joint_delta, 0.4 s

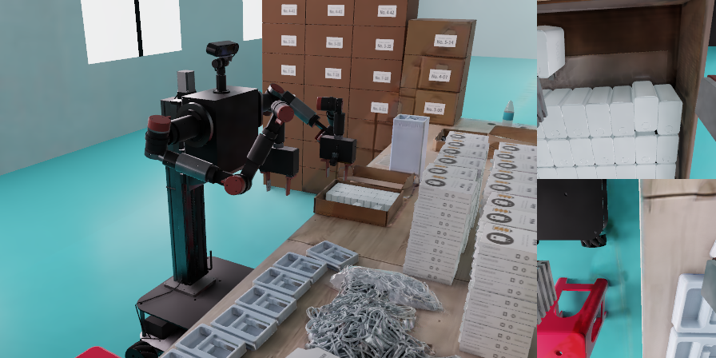R joints 165 -102 -109 -80 34 151 -45, 391 -148 207, 0 1 -100, 100 1 0, 70. L joints -147 -86 144 -99 -56 122 16, 462 207 163, 0 0 -100, -100 -1 0, 70. Torso joints 483. Base. Camera 1225 -1602 859, -48 80 -34, 86 52 0

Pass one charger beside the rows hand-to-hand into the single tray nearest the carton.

B519506496
